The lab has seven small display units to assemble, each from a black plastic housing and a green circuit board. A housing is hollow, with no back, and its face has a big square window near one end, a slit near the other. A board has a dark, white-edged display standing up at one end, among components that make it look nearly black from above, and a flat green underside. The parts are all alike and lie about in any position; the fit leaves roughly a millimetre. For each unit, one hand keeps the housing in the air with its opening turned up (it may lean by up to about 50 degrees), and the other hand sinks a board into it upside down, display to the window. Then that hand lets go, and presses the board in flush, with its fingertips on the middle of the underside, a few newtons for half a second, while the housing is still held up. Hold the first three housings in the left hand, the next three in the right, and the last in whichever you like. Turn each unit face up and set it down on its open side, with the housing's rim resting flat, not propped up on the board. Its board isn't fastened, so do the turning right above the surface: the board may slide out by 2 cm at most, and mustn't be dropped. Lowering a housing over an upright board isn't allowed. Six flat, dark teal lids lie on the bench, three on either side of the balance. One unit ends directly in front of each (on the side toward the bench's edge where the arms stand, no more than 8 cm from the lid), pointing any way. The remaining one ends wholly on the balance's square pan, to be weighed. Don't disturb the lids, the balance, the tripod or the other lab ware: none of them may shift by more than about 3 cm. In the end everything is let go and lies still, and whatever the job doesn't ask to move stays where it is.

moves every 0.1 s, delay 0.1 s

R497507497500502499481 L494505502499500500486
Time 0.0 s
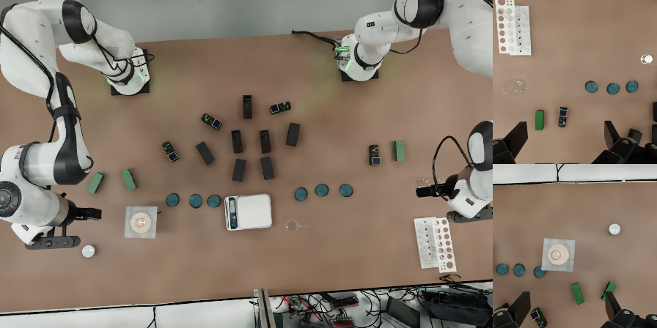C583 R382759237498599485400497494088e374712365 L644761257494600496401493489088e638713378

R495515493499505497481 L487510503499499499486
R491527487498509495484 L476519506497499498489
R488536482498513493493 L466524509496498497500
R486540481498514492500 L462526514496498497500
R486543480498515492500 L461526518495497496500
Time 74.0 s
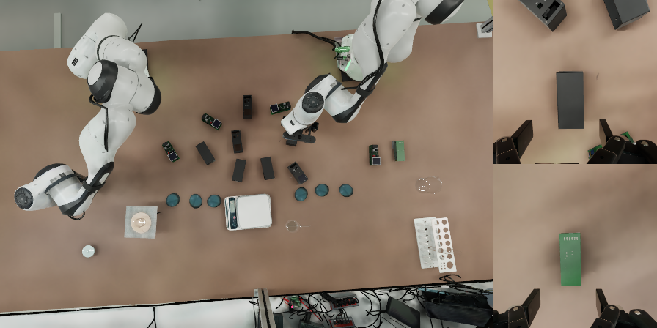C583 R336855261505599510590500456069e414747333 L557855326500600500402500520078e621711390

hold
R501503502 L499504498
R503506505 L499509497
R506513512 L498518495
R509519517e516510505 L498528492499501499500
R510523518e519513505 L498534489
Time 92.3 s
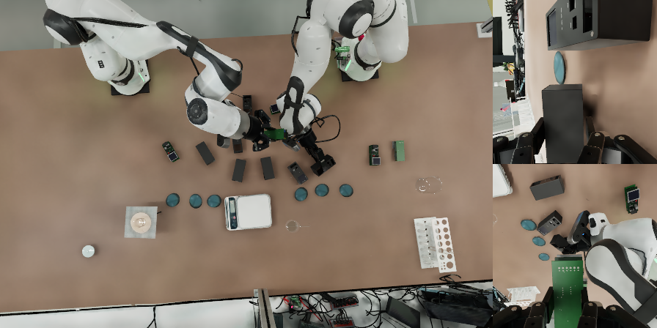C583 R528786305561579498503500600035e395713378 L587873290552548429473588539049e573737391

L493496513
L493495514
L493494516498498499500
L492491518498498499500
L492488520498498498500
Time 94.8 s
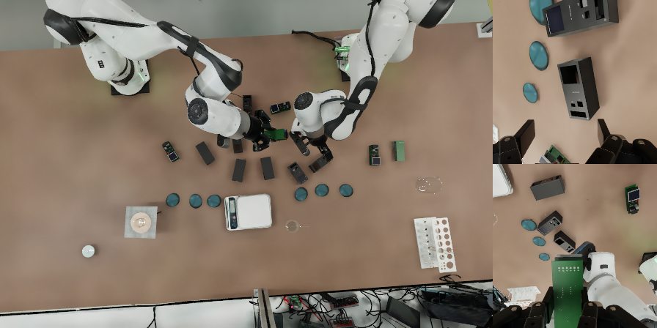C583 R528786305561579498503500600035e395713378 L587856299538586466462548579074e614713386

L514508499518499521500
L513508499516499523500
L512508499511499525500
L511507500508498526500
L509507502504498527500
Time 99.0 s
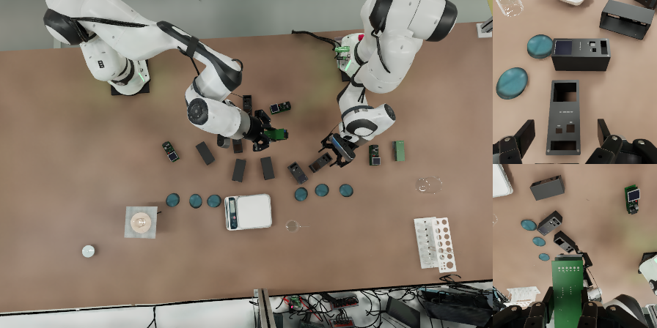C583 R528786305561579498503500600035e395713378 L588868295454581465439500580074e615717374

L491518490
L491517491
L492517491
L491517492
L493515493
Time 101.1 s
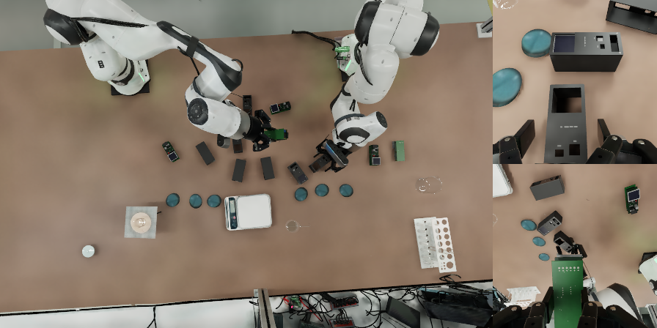C583 R528786305561579498503500600035e395713378 L585876291455582465440500580074e607723368

L499497502
L499497501
L500497501
L500497501
L500497501
L500498502
L500498502
L501499502
L501500503
L501501503
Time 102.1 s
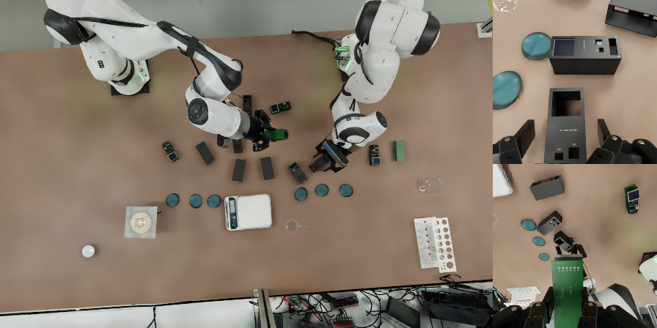C583 R528786305561579498503500600035e395713378 L584875290454582465440500580074e607722368

L502501503
L501500502
hold
hold
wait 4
L501501500500500500460
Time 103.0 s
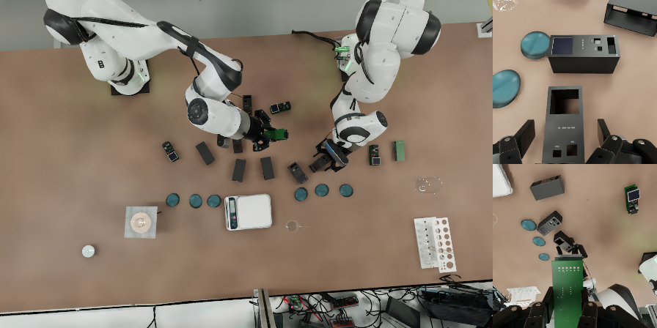C583 R528786305561579498503500600035e395713378 L584875291454582465440500580074e607722368

L501501500500500500460
L501501500500500500460
L501501500500500500460
L500500499500500500460
L500500499500500500460
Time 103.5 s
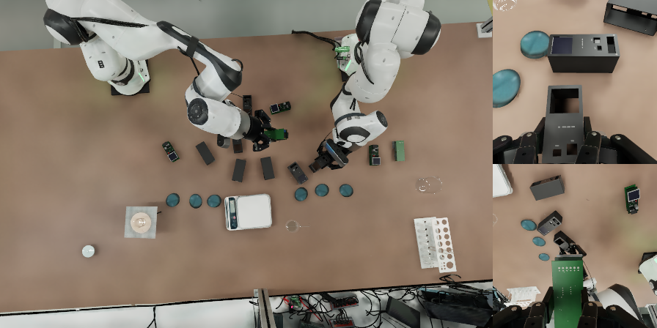C583 R528786305561579498503500600035e395713378 L584875291454582465440500580042e607722368

L500500499500500500460
L500500499500500500460
L500500499500500500460
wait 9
L500499499
L500492499
L500485499
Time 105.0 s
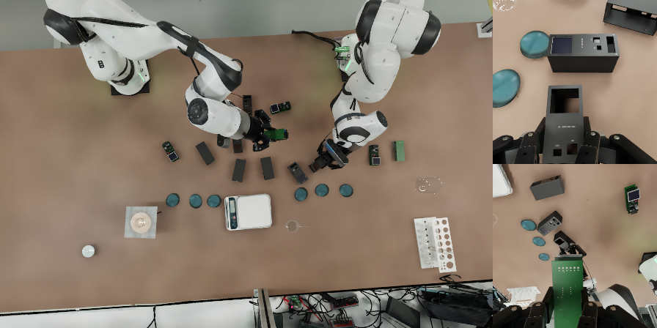C583 R528786305561579498503500600035e395713378 L584875291454582466440500580041e608722369

L500471499
L500460500
L498457503504497504490
L496458508507496507490
L493469512512494511490
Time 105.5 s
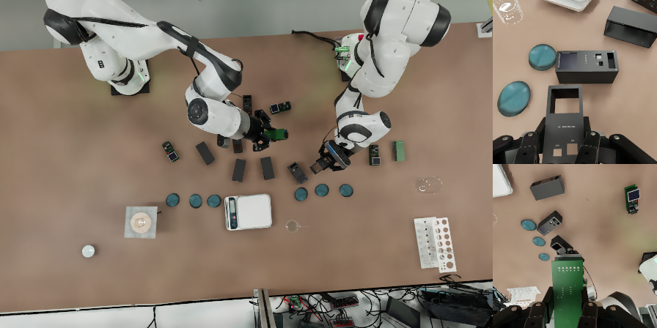C583 R528786305561579498503500600035e395713378 L584866289454582467441499580041e613718373

L492479514516492514490
L489488515519492517490
L487493515522493518490
L486495514523493517490
L486495513524493517490
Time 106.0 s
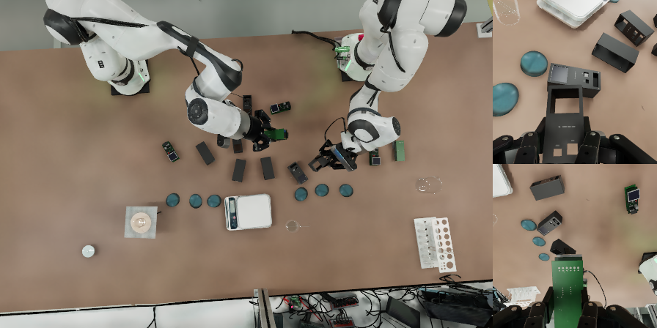C583 R528786305561579498503500600035e395713378 L581859292442579479437474573041e620715376

L484494510525493515490
L484494506526494514490
L484495504527494513490
L484497502527495512490
L484499501528495510490
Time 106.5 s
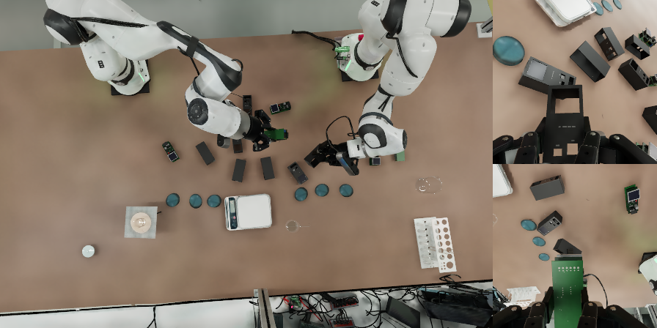C583 R528786305561579498503500600035e395713378 L576854297428570496441442556041e623715374

L484500501529496509490
L483500501529496508490
L483499501529496507490
L482498500529496507490
L481497501530496506490
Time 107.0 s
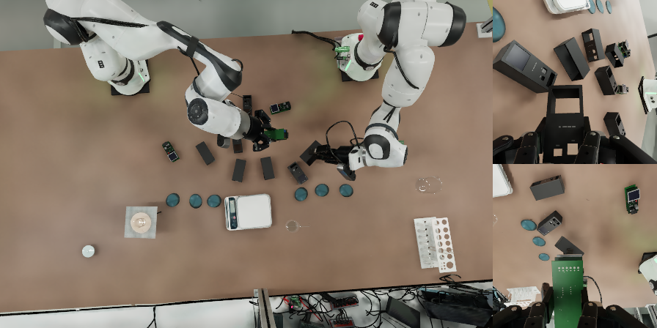C583 R528786305561579498503500600035e395713378 L571851299420559512447422533041e621718368

L481496500530496506490
L480496501530496506490
L479495501529496506490
L478494501529496506490
L477493500529496506490
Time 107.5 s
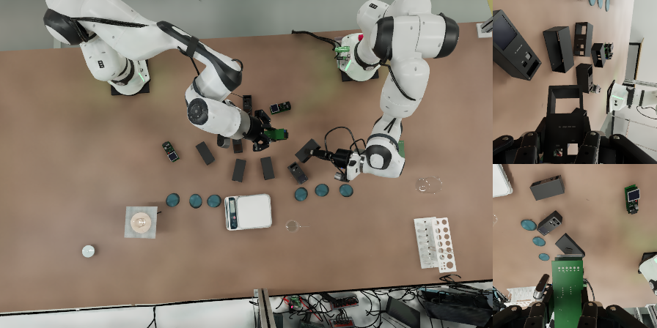C583 R528786305561579498503500600035e395713378 L566847300415546525453412500041e619723361

L476491499529496506490
L475489498529495506490
L474488497529494507490
L472487496529493507490
L472486496529492508490
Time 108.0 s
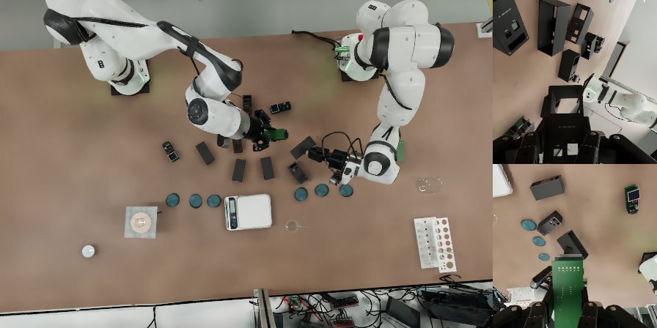C583 R528786305561579498503500600035e395713378 L559841303411529535459416464041e617727355

L471485495529492508490
L471483495528492508490
L471482495528492508490
L470480495528492508490
L470479495528491509490
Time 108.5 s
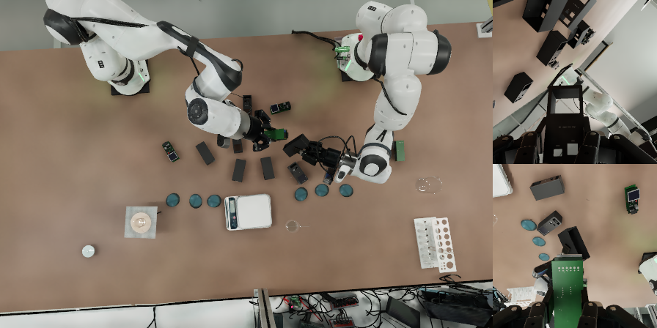C583 R528786305561579498503500600035e395713378 L551835305407511534468432434041e617730352

L470478496528491509490
L470477498528491510490
L470476499529490510490
L470475499529490510490
L470474499528490510490
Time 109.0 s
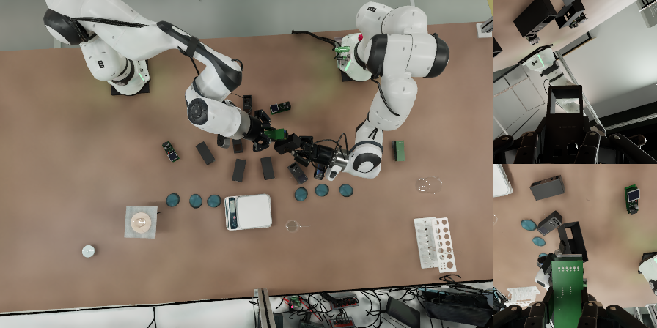C583 R528786305561579498503500600035e395713378 L542827305404494528478453415041e616731352

L470471499528490510490
L470468500528490510490
L473467500526491509490
L476467500524491509490
L483473500519492507490
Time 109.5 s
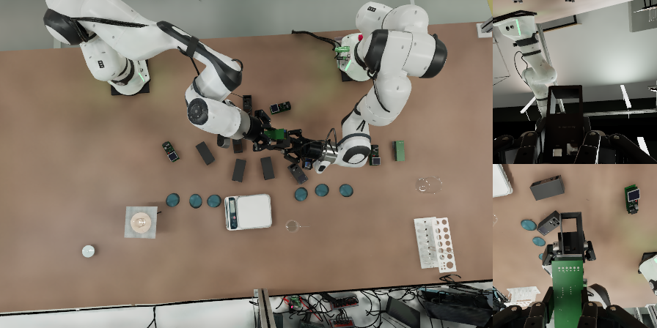C583 R528786305561579498503500600035e395713378 L530818305404477513490486402041e615730353

L489480499514493505490
L495487498509494503490
L498492496505495502490
L499495496503496502490
L498496495502496501490
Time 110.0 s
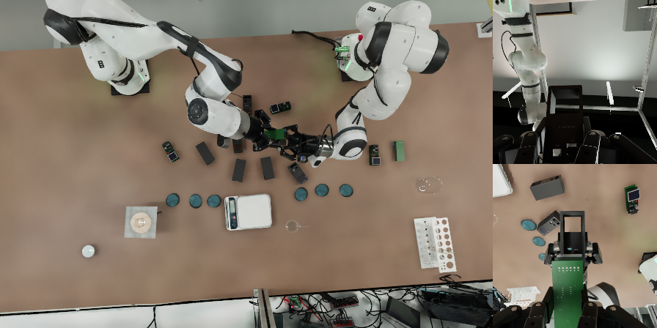C583 R528786305561579498503500600035e395713378 L527813306404471507494498400041e615727356

L498496495502496501490
L498496495502496501490
L498497497502497501490
L498498499
L499500499
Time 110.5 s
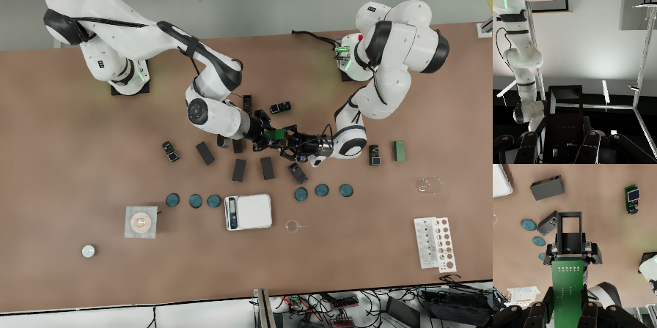C583 R528786305561579498503500600035e395713378 L526812305405470504496500400041e615727356

hold
hold
hold
hold
hold
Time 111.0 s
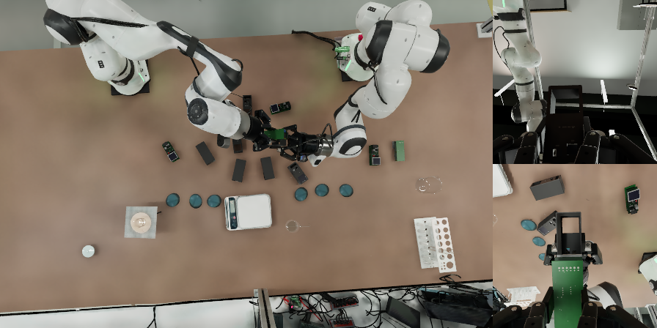C583 R528786305561579498503500600035e395713378 L526812305405470502497501400041e615727357

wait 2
R498502500501499500490
R496504500502498500490
R490510500504497499490
R485515499506495499490
R480520498507494500490
R478522498508494500490
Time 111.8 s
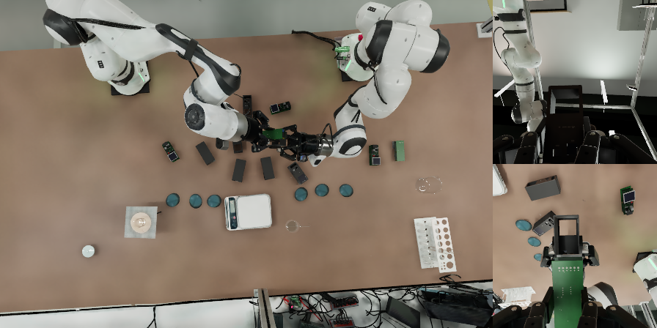C583 R526788306562578503499496600035e395713378 L526812305405470502497501400041e615727357

R483518498506495500490
R486517499505496500490
R488516500505496500490
R489515501504496500490
R491515500503497500490
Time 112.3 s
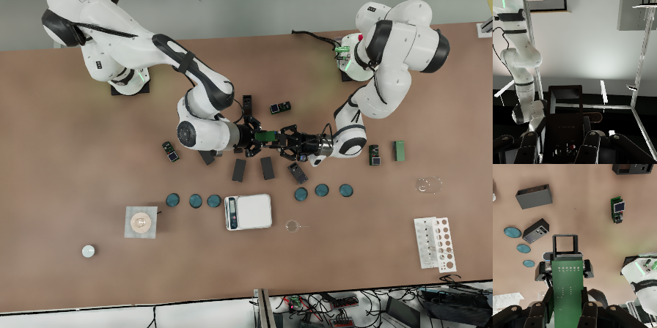C583 R520793305563577513493489599035e395713376 L526812305405470502497501400041e615727357

R493514499503498501490
R496513499
R498512499
R500511498
R501510498
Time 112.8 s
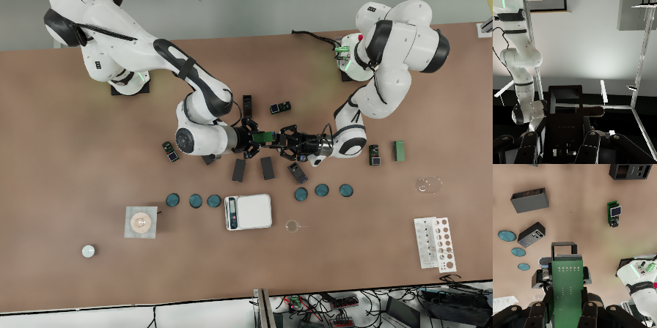C583 R519797305563576517491486599035e397714376 L526812305405470503497500400041e615727357

R502509498
R502508498
R501506498
R501504497
R500503497
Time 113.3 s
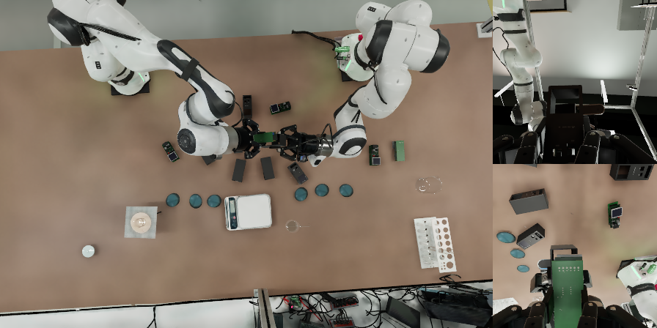C583 R520799305562576517491486599035e398714377 L526812305405470503497500400041e615727357

R500502497
R500502498
R500502498
R501502499
hold
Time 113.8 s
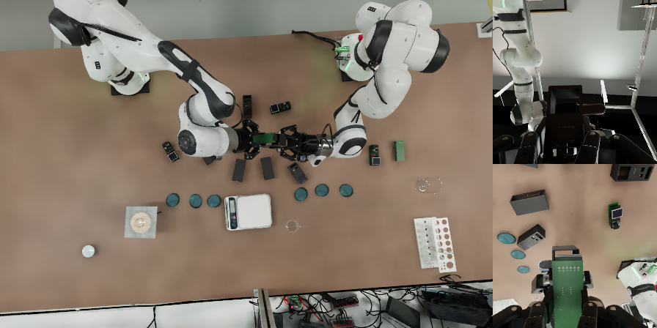C583 R519799305562577517491486599035e399715377 L526812305405470503497500400041e615727357

hold
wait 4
R500500500
R501501500
R501502500
R502503500
